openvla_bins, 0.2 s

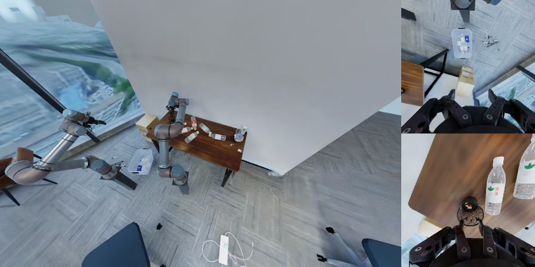R -393 -248 1502, -34 67 67, 22 74 -64, 42. L -1074 -104 1227, 4 20 98, -100 -4 5, 87. Camera 1125, 0 -65 -76

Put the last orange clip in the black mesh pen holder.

128 128 128 128 128 128 122 128 128 128 128 128 128 254
